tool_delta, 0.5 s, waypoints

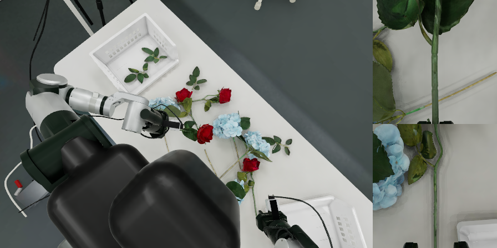R 332 917 -212, -3 95 30, 99 -1 13, 27. L -101 903 155, 30 95 -3, -15 2 -99, 4. Camera 1056, 0 98 18, 100 0 0

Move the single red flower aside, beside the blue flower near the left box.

R500500500500500500499 L491615509482522536496
